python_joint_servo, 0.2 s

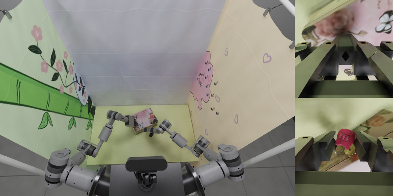R joints 131 -93 -119 -67 16 73 -122, 467 -41 58, 37 23 -90, 10 95 29, 32. L joints 47 93 94 62 -23 -80 65, 518 68 102, 22 -37 -90, 97 5 22, 0. Camera -151 10 1547, 56 -3 -83, -3 -100 1
right.servo_j([2.288, -1.630, -2.083, -1.164, 0.275, 1.274, -2.136])
right.gripper.move(0.032)
left.servo_j([0.828, 1.621, 1.642, 1.078, -0.394, -1.393, 1.127])
left.gripper.move(0.000)

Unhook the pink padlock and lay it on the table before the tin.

right.servo_j([2.285, -1.632, -2.086, -1.176, 0.268, 1.283, -2.130])
right.gripper.move(0.026)
